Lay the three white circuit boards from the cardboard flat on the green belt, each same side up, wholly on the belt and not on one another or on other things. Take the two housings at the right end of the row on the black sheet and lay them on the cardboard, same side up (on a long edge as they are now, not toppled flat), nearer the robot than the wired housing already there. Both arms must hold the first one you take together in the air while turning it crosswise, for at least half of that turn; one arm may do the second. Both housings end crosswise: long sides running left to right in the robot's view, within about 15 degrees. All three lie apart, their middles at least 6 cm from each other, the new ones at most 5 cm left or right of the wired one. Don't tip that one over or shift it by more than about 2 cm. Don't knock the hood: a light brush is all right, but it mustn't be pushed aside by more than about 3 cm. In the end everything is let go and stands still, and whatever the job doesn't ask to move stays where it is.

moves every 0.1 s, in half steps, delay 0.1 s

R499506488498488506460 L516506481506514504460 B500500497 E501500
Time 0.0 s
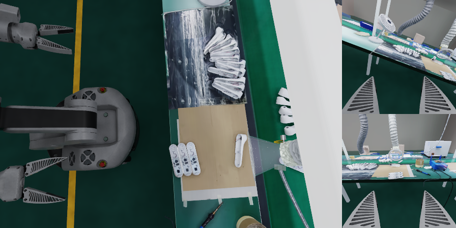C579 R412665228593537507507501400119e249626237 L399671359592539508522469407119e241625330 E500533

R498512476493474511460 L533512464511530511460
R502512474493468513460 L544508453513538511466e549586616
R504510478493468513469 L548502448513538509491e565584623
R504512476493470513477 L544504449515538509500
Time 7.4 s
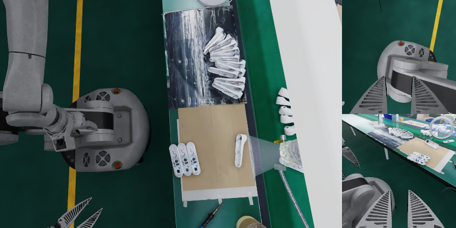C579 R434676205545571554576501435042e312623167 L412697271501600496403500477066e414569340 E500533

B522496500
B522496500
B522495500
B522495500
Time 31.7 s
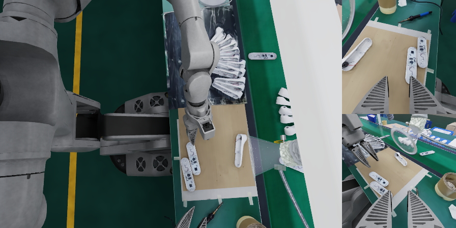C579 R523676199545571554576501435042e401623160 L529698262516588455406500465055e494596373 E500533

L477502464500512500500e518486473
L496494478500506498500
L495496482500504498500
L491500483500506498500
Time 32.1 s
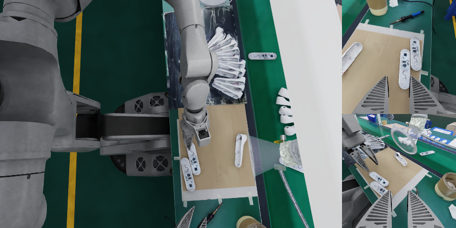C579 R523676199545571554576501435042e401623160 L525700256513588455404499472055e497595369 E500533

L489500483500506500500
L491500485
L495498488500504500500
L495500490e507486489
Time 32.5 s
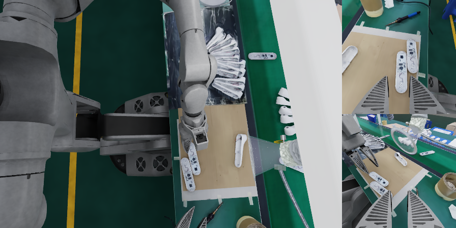C579 R523676199545571554576501435042e401623160 L523700253511588454403499475055e498595366 E500533

L497500492500504498500e507484491
L499494490
L495494490500504500500
L495496492
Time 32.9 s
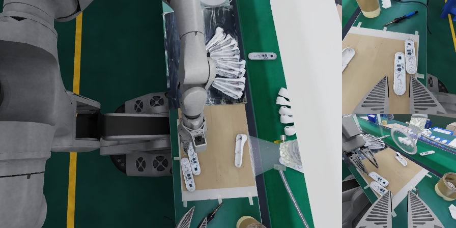C579 R523676199545571554576501435042e401623160 L522700251510588454403500478055e499593364 E500533

L500498496
hold
L504498502
L504498502
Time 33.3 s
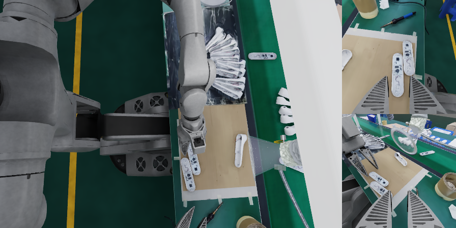C579 R523676199545571554576501435042e401623160 L521700250510588454402500479055e500593363 E500533

L504498502
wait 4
L502522500
L504544500
L496542498
L492530495
L494518494
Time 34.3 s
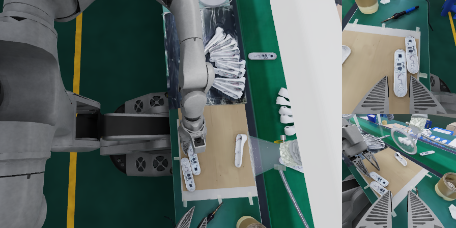C579 R523676199545571554576501435042e401623160 L523706251510588455402501479055e500595363 E500533

L494514496
L496510496
L494508496
L494504496498500500495
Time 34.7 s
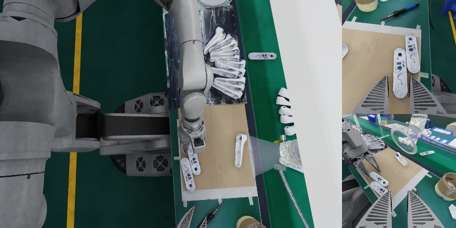C579 R523676199545571554576501435042e401623160 L523709251510588454402500479055e499597362 E500533

L496502498498502500495
L496502498500502500494
L496502498500500502494
L498500498500500502494
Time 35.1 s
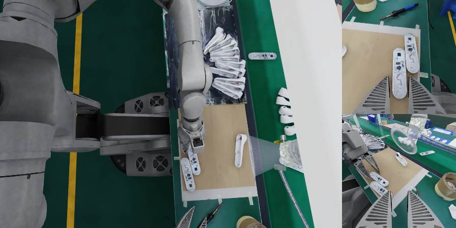C579 R523676199545571554576501435042e401623160 L522709251510588454402501479048e499597362 E500533

L496500498500500502494
L496500498500500500494
L498500498500500500494
L496500500500500502494
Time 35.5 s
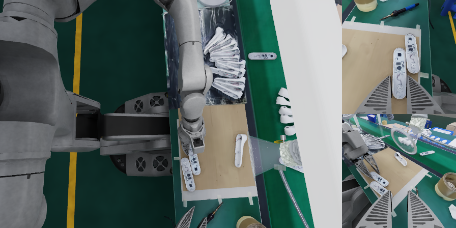C579 R523676199545571554576501435042e401623160 L523709251510588454402501479039e499597362 E500533

L496500500500500502494
L500500500500500500494
L500500500500500500495
L500500500500500500495
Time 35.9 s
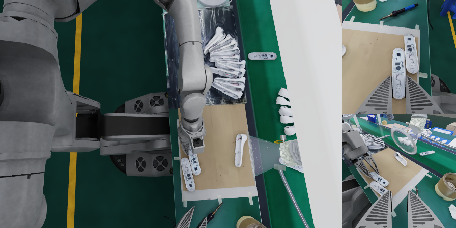C579 R523676199545571554576501435042e401623160 L522709250510588454402500479034e499597362 E500533

L500476500500500500507
L502452500
L506438500
L506440502e497476512
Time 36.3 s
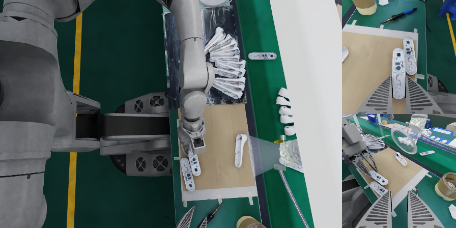C579 R523676199545571554576501435042e401623160 L521705250509588454402499479033e500595363 E500533

L504464502e497488510
L500492504
hold
hold
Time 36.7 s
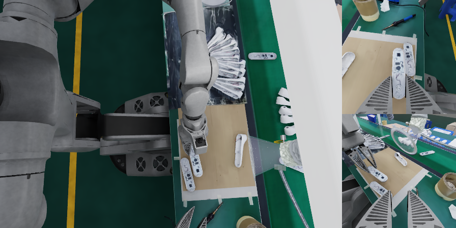C579 R523676199545571554576501435042e401623160 L522697250510588454402500479033e499592364 E500533

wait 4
L518498524500492500500
L535498545500482500500
L546496556498478500500
L544498556498478500500
L544498556500478500500
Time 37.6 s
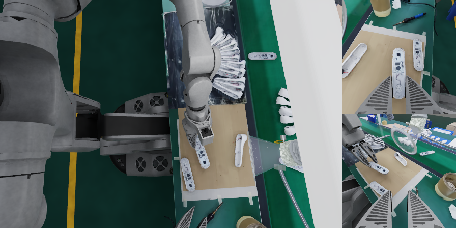C579 R523676199545571554576501435042e401623160 L529697259515588455405500468033e496592370 E500533

L544498554500480500500
L544498554498480500500
L546498556498478500500
L546498558500476500500
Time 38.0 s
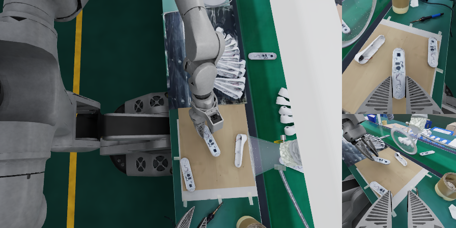C579 R523676199545571554576501435042e401623160 L537696270521588458410500456033e492591377 E500533

L546498558500478500500
L548500556498478500500
L548500556498478500500
L546502558500478500500
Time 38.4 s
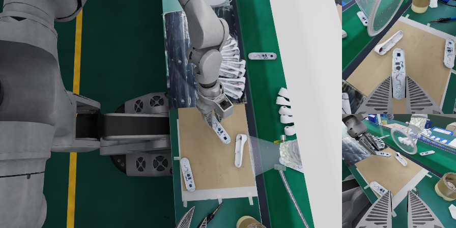C579 R523676199545571554576501435042e401623160 L546696281528588461418501443033e489591382 E500533

L546502558500478502500
L548502556498478502500
L550500558498478500500
L546500558500478500500
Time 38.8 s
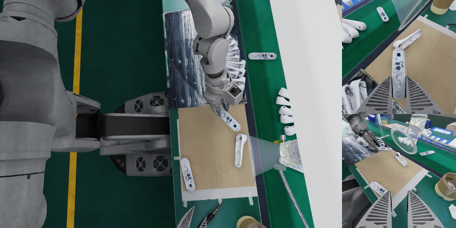C579 R523676199545571554576501435042e401623160 L555696293532588466427500431033e486590385 E500533

L546502558500478500500
L548502556500478500500e487514511
L548502558500476500500e489516509
L535512559500478502500
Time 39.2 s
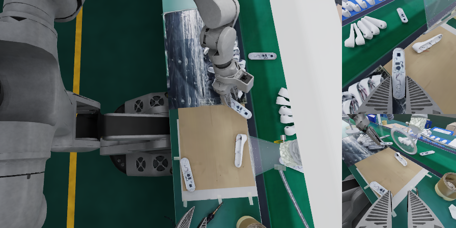C579 R523676199545571554576501435042e401623160 L564695304538588471438501421033e484591387 E500533

L539508559500478500500
L546502558498478500500
L546502556498478500500
L546500556500478500500
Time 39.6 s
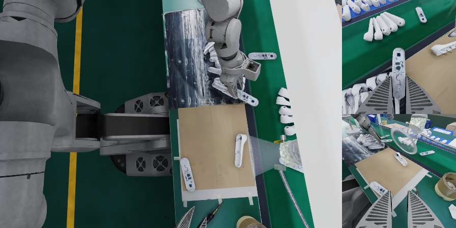C579 R523676199545571554576501435042e401623160 L572696316541588477451500413033e483591388 E500533

L546502558500478500500
L546500556498478500500
L548498556498478498500
L548498554500480498500
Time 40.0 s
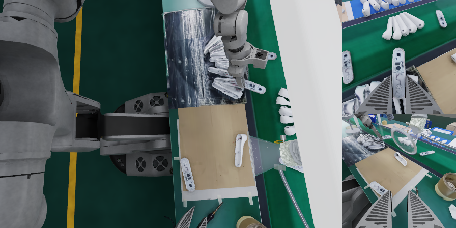C579 R523676199545571554576501435042e401623160 L579697326543588483463500407033e483591388 E500533

L546498554500480500500e509514491
L548496554500478500500e509514489
L538512555500478502500
L538510553498480502500
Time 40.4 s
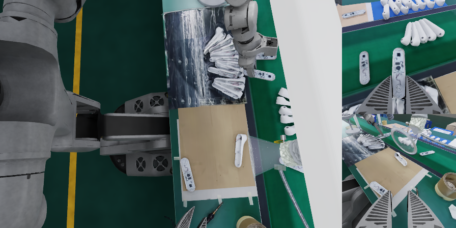C579 R523676199545571554576501435042e401623160 L590696339546588490479501402033e484593386 E500533

L544502554498480500500
L548502552500478498500
L548506550500476498500
L543526538498482500500
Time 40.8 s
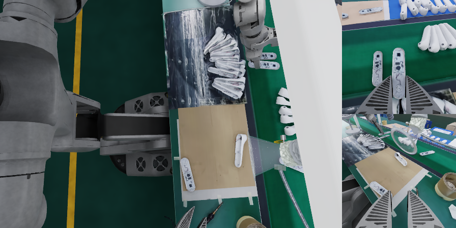C579 R523676199545571554576501435042e401623160 L596697349547588496491501400033e487593383 E500533

L538538525498490500500
L525530514
L518528505
L514532503
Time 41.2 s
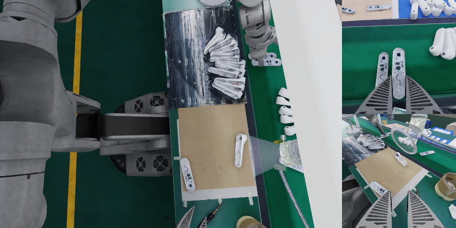C579 R523676199545571554576501435042e401623160 L603703355547588499500499400033e492595377 E500533

L512534501
L508530501
L506522500e505518490
L504520502e500518494
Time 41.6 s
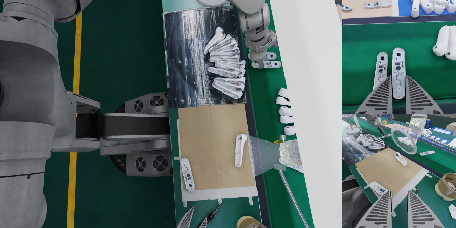C579 R523676199545571554576501435042e401623160 L605708355547588499500499400033e494596374 E500533

L496524500
L496520500
L500514500
L500514502
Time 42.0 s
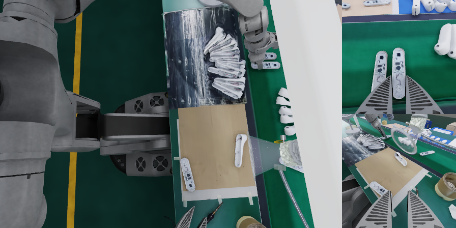C579 R523676199545571554576501435042e401623160 L606711355547588499500499400033e494599373 E500533

L500514504
L500514504
L500512502
L500508502502500500515
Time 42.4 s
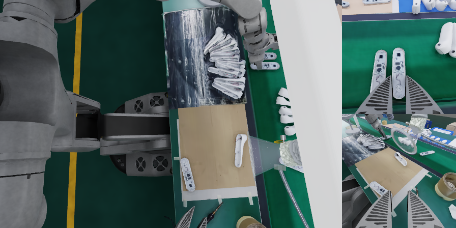C579 R523676199545571554576501435042e401623160 L606713355547588499500499400033e494599372 E500533

L502506502502500500515
L502504504502500500510
L502502504
L502502504
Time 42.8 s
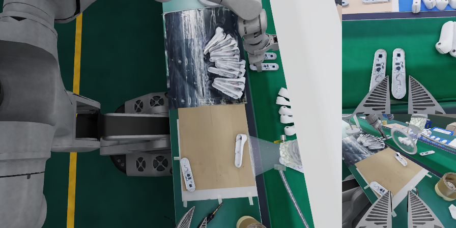C579 R523676199545571554576501435042e401623160 L605713355547588500500500400047e494600372 E500533

hold
hold
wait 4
L496472500
L492444499
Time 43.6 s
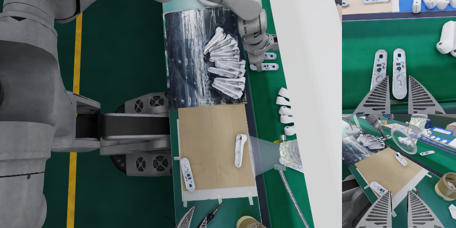C579 R523676199545571554576501435042e401623160 L605713355547588500500501400047e494599372 E500533

L486428497
L482428499
L473442482498506500509
L467456465498512500509
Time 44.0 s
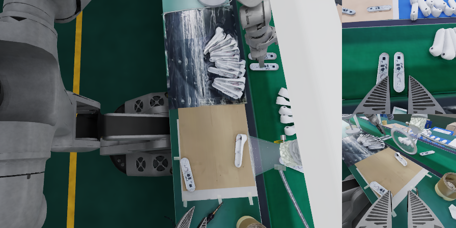C579 R523676199545571554576501435042e401623160 L602701354547588500499500400049e490596378 E500533

L458478451500516500505
L456494444500518500500e476518524
L453502440498518502500e478522520
L450510446500518502500
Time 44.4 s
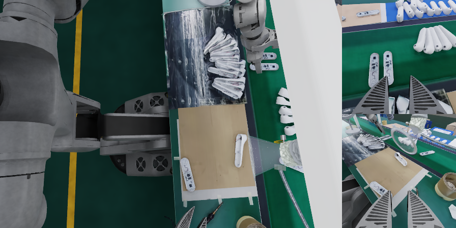C579 R523676199545571554576501435042e401623160 L596695344548588494488500401055e486596384 E500533

L452506444500518500500
L454502442500518500500
L454502442500518502500
L453502440500518502500
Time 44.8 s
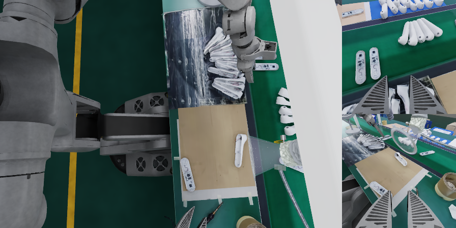C579 R523676199545571554576501435042e401623160 L587696333547588489476500403055e483599386 E500533

L453502440500518502500
L451504440500520502500
L452502442500520502500
L452502442500518502500
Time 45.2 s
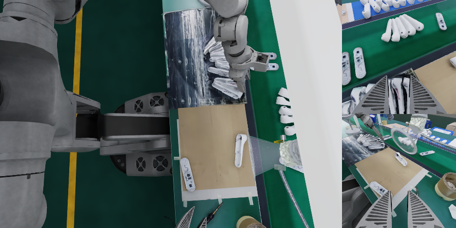C579 R523676199545571554576501435042e401623160 L579696321544588483463500407055e483599387 E500533

L454502444500518500500
L452504442500520500500
L452504442500520500500
L454502442500518502500
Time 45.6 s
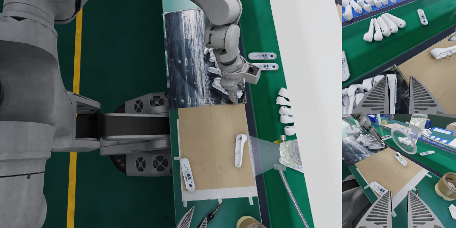C579 R523676199545571554576501435042e401623160 L570696310542588477452500412055e482601387 E500533

L455502440500518502500
L455500438500520500500
L455500438500520500500
L453502440500520500500
